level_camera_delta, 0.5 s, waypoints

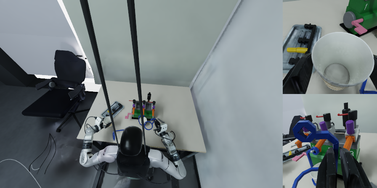R 130 799 377, -40 -5 91, 90 14 40, 7. L -274 885 414, 58 37 73, 80 -8 -59, 69. Camera 1026, 2 77 63, 100 -2 0

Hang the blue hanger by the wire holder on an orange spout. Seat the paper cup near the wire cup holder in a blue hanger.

R375547523494478487493 L621468468493525491499
